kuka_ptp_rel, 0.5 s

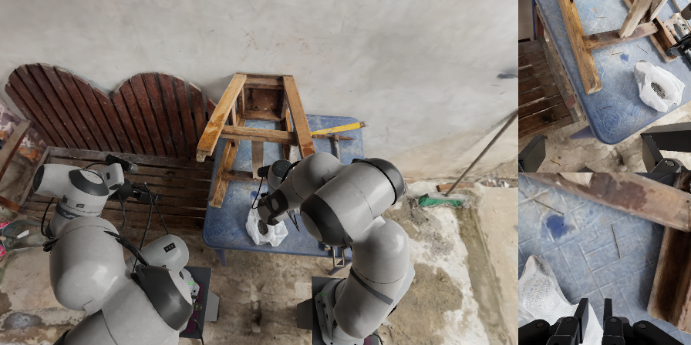R joints 47 21 -11 -147 4 173 12, 387 -51 122, 11 0 -99, 34 -94 4, 18. L joints 41 -43 1 -169 -35 113 81, 274 380 360, 28 -49 -83, -42 -83 35, 88. Camera -90 3 1292, 45 2 -89, 8 -100 2

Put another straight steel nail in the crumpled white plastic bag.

R: PTP_REL {A1 -8.41, A2 11.56, A3 4.98, A4 2.97, A5 -1.18, A6 17.78, A7 -2.80}
R: GRIP(24.1)
